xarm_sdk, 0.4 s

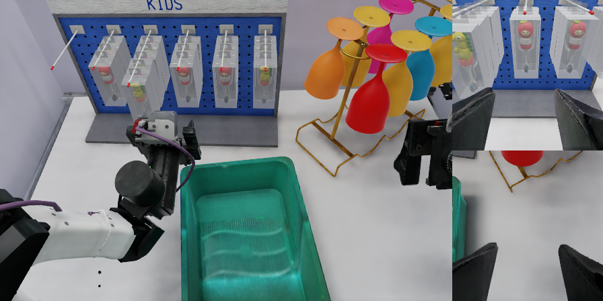R 257 -298 275, 84 8 -53, 8 -100 -1, 65. L 384 135 242, 97 -4 24, -4 -100 1, 67. Camera -122 -4 751, 65 5 -76, 2 -100 -4
right.set_servo_cartesian([256.7, -298.1, 274.7, -179.3, -57.9, 4.3])
right.set_gripper_position(617)
left.set_servo_cartesian([384.1, 134.7, 241.7, 1.4, -76.2, 176.3])
left.set_gripper_position(628)

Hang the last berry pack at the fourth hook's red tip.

right.set_servo_cartesian([256.6, -298.1, 274.4, -179.3, -57.8, 4.3])
right.set_gripper_position(623)
left.set_servo_cartesian([382.4, 136.6, 242.1, 0.8, -76.1, 177.3])
left.set_gripper_position(627)
